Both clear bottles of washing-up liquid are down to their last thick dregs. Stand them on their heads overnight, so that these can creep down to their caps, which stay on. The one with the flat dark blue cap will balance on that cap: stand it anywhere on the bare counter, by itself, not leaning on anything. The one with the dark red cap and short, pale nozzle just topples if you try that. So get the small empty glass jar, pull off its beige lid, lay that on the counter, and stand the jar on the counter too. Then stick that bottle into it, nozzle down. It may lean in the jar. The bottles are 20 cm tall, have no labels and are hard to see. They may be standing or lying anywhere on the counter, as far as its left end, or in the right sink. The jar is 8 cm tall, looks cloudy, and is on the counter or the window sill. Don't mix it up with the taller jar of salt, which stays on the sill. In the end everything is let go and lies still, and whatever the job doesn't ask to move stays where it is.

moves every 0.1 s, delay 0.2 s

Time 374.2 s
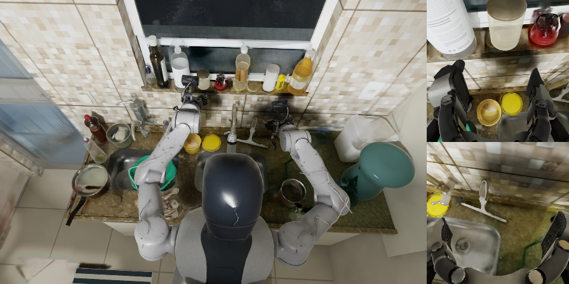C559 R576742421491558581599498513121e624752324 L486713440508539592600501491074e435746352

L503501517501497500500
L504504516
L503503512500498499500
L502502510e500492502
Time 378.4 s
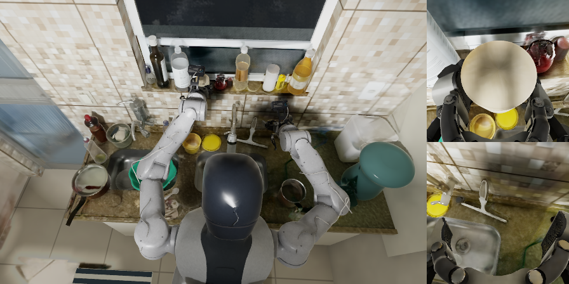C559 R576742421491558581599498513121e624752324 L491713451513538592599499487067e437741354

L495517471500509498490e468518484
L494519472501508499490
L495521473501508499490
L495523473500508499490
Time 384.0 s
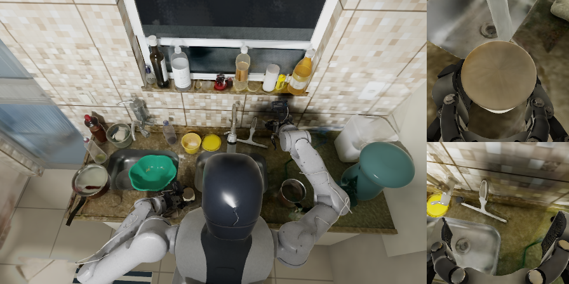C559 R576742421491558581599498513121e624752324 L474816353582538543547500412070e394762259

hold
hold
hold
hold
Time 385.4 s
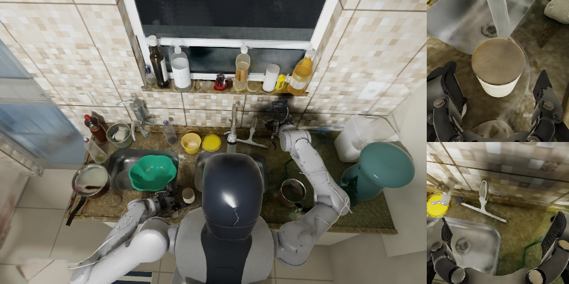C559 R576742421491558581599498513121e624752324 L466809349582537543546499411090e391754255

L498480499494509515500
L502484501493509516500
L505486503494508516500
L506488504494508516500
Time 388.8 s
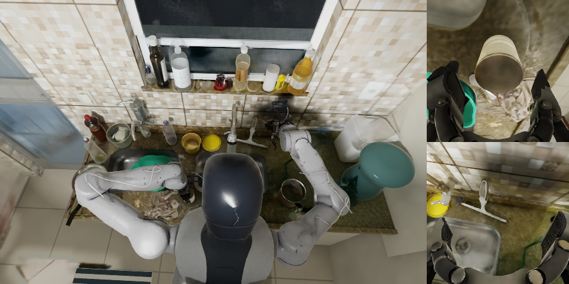C559 R576742421491558581599498513121e624752324 L469807351515599503516501401084e392715325

L500500499500500500488
L500500500500500500488
L500500500500500500488
L500500500500500500488
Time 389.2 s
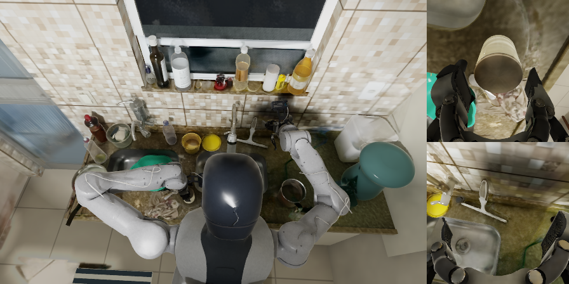C559 R576742421491558581599498513121e624752324 L469807351515599503516501401067e392715325

L500500500500500500488
L500500500500500500488
L501500500500500500494
L501500500500500500494
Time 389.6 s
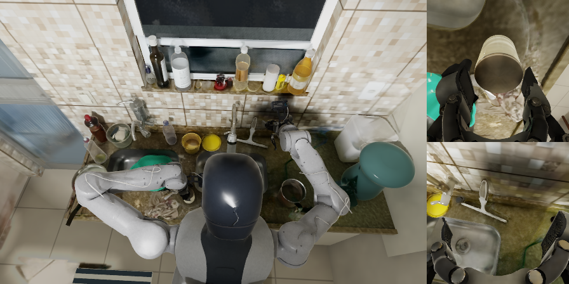C559 R576742421491558581599498513121e624752324 L469807351515599503516501401059e392715325

L500494500500500499494
L500488500500500499504
L500481501
L501476501
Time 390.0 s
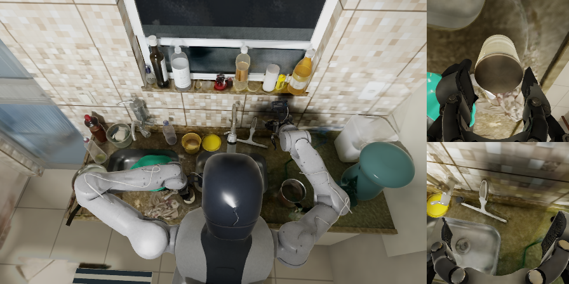C559 R576742421491558581599498513121e624752324 L469805351515599503516500401059e392714324

L500484502
L500494502
hold
hold
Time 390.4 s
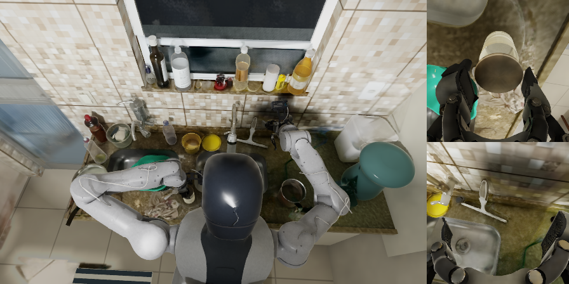C559 R576742421491558581599498513121e624752324 L470799351515599503516500401059e391712322

L510497499500504501500
L520494497501508502500
L530497497503512502500
L534502495503513501500
L530504494502512501500
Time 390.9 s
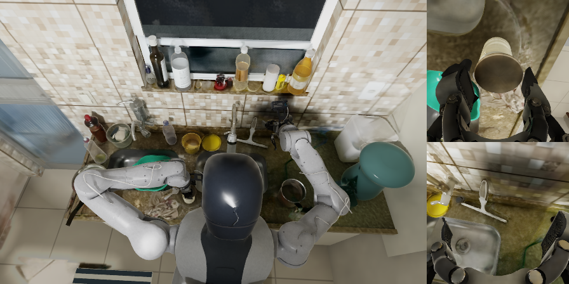C559 R576742421491558581599498513121e624752324 L475798350514599503509502400059e395710327

L526512494500512501500
L527520493499513501500
L524521492499511501500
L519524492498511501500
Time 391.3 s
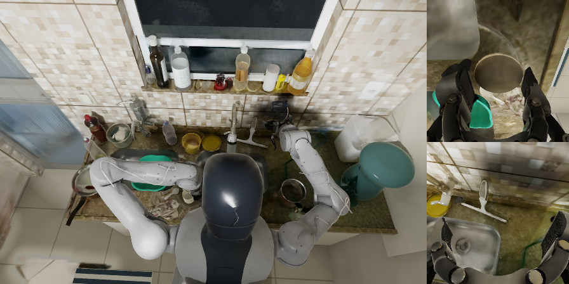C559 R576742421491558581599498513121e624752324 L487801348513599503491504400059e406709338

L515526493498510501500
L511523494498508502500
L507520496498505501500
L504518498499503500500
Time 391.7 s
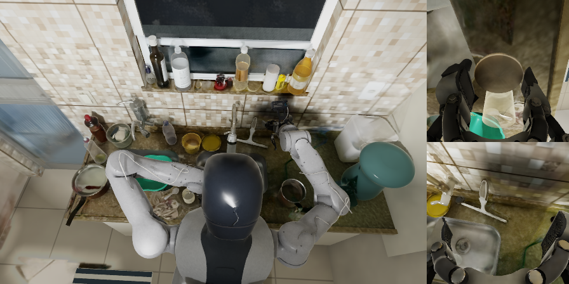C559 R576742421491558581599498513121e624752324 L494810345512599499476502403059e416712346

L502516497499503501500e514497507
L501510498e514491505
L499508501
L500508502
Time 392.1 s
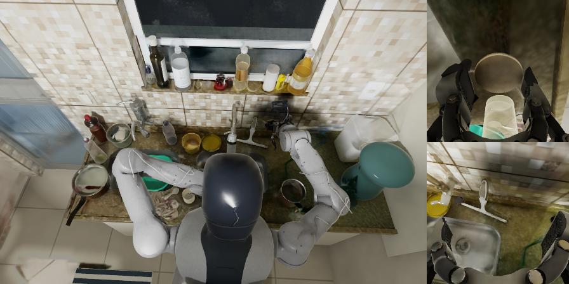C559 R576742421491558581599498513121e624752324 L496817343511599497471500404059e421714349

L501509500
L500505500
L500505500e508493502
L500507500e509493502
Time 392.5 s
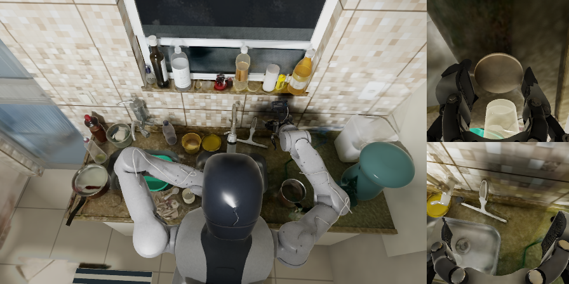C559 R576742421491558581599498513121e624752324 L496819344511599497471500404059e424713350

L499508501
L500505501
L500502500
L500501501
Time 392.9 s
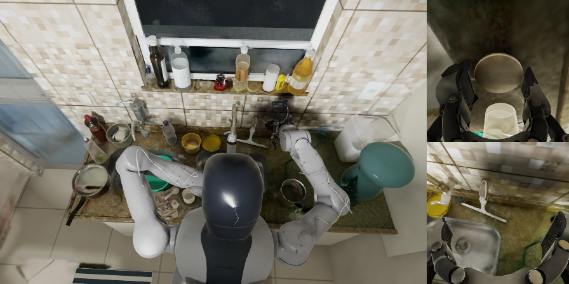C559 R576742421491558581599498513121e624752324 L496821344511599497471500404059e426712351

hold
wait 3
L500500500500500500520
L500500500500500500520
L500500500500500500514
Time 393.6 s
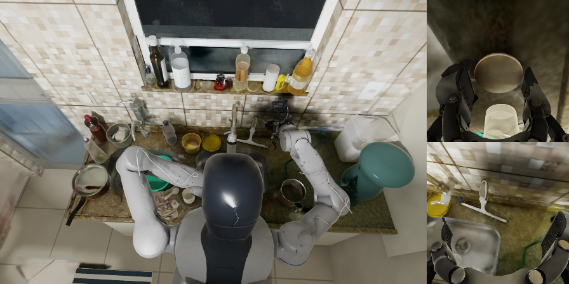C559 R576742421491558581599498513121e624752324 L496822344511599497471500404062e426712351

hold
hold
hold
hold
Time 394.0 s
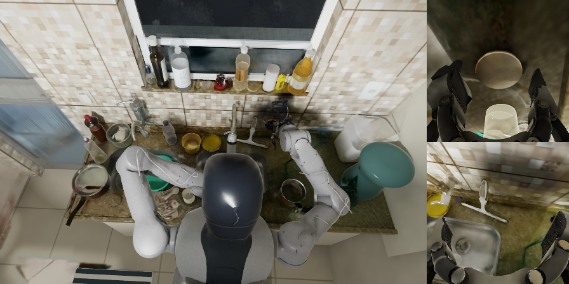C559 R576742421491558581599498513121e624752324 L496822344511599497471500404078e426712351

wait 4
L500489500500500500511
L500478500500500500511
L498464503502498497507
L495456504503495494500
L484459509504491490500
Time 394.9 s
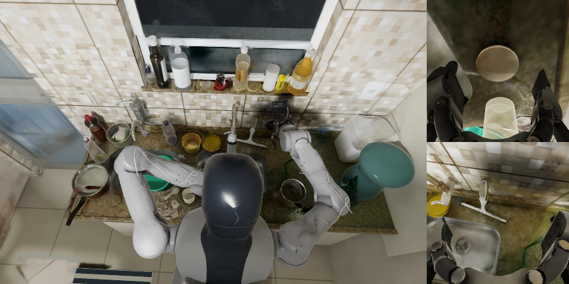C559 R576742421491558581599498513121e624752324 L495816344511599497471500404088e422709348

L474465513505488487500
L470474514505488488500
L471479514505489489500
L479486510504492491500
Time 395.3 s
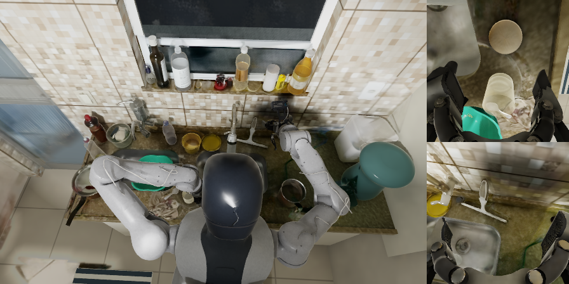C559 R576742421491558581599498513121e624752324 L488801348525597504484508402089e404705334

L479487511504491491500
L474487513505490490500
L479490512504492492500
L480491512505492491500
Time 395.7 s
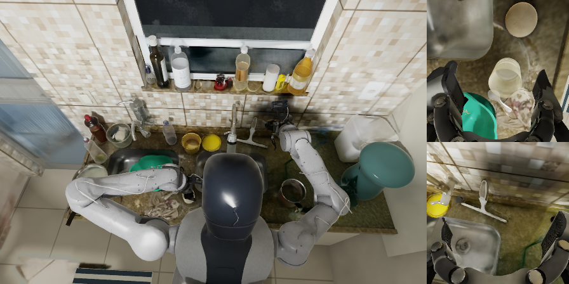C559 R576742421491558581599498513121e624752324 L478795353537592514498516401089e388712315

L475490516507490489500
L480493512504491491500
L480495513504492491500
L475494519507490489500
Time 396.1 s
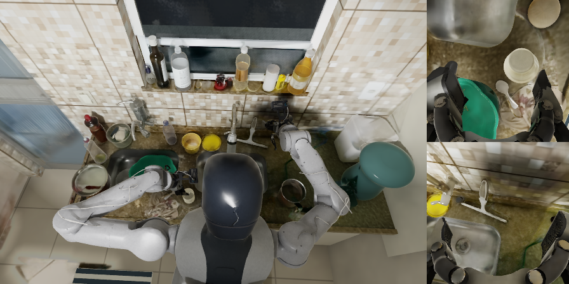C559 R576742421491558581599498513121e624752324 L469792358546585525512522403089e380724295

L481497514504491492500
L481499513504492492500
L476498519507490490500
L470502524507487488500
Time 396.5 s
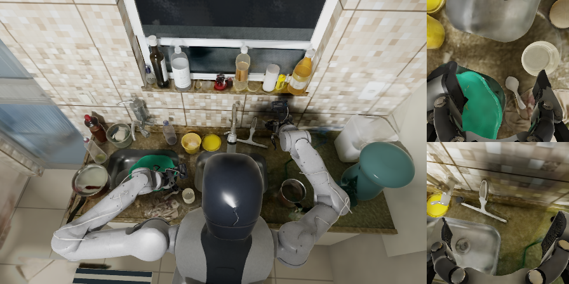C559 R576742421491558581599498513121e624752324 L462790365554576536525526407089e379733281

L472504524507488487500
L473507525507487488500
L474508526507487488500e506516490
L476510526506488488500e504514497
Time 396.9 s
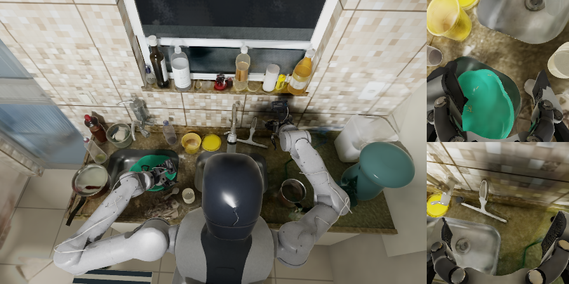C559 R576742421491558581599498513121e624752324 L452790375559562553544530416089e381740272

L477511528506488487500
L486508517504493493500
L488509517503493494500
L486509526505491490500
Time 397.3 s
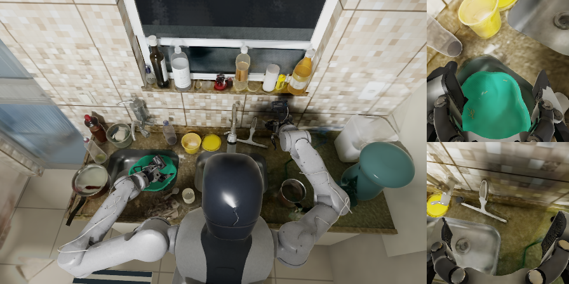C559 R576742421491558581599498513121e624752324 L443794385558546567562528427089e382744271

L488511519502493493500
L489511519502493493500
L488511527504491489500
L489512522502493492500
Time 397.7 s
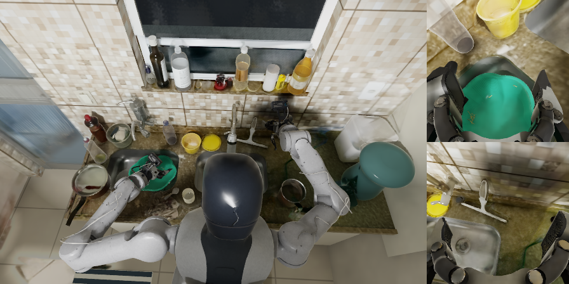C559 R576742421491558581599498513121e624752324 L439797394555536575573523436089e382745276

L492510524502493492500e511534507
L492510530503492490500e518546507
L493510528502492491500
L494508530502492491500
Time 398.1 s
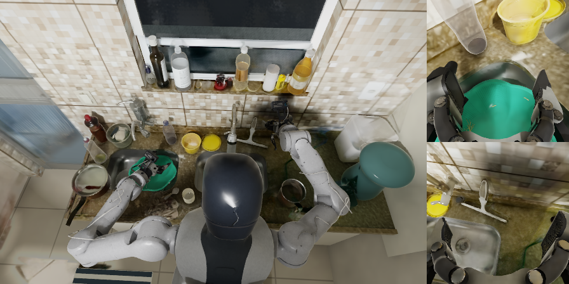C559 R576742421491558581599498513121e624752324 L435802403551527582582515445089e384754281

L496509531502493490500
L498510529502493491500
L498505519501495495500
L501503516501497496500
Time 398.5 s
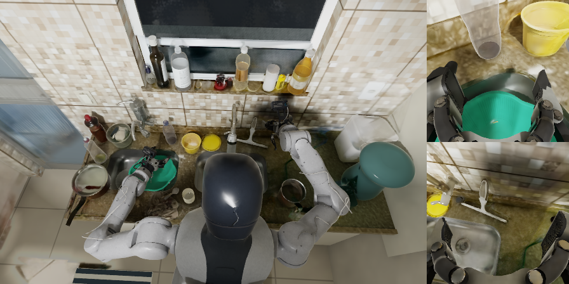C559 R576742421491558581599498513121e624752324 L433807415545519587589505454089e392768286

L502502517501497496500
L504502516501498497500
L503502513501498498500
L502502511500498498500
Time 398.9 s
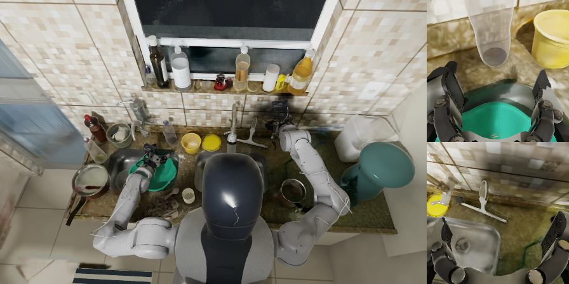C559 R576742421491558581599498513121e624752324 L433809422541515590591500458089e396774290

L502502509500498498500
L501501508501498498500
L502501508
L502501508500499498500
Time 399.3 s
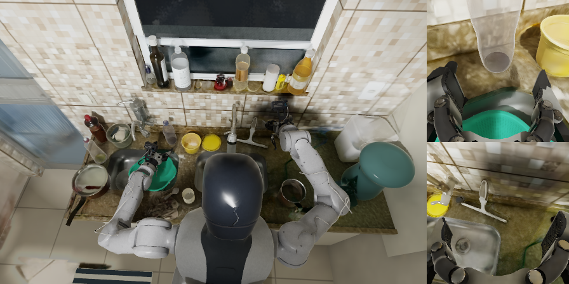C559 R576742421491558581599498513121e624752324 L434810426539514591592498461089e399776294

L501500507
L501501503
hold
hold
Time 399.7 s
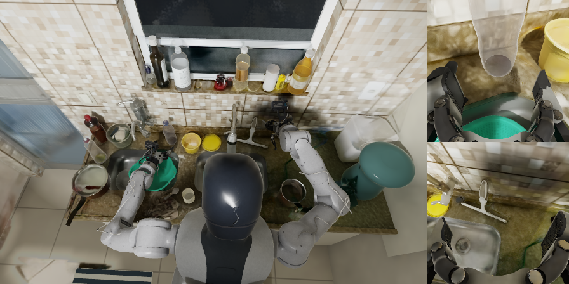C559 R576742421491558581599498513121e624752324 L434810428539513591592496462089e401778296

hold
L504501509
L507503518501500500500
L510502526
L511503529
L510501526
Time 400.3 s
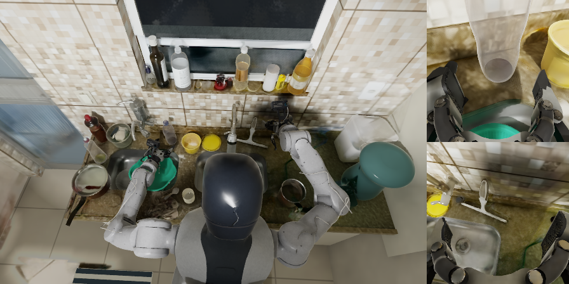C559 R576742421491558581599498513121e624752324 L436811433539513591592497462089e404779300

L508501521
L506500515
L505499511
L504500509
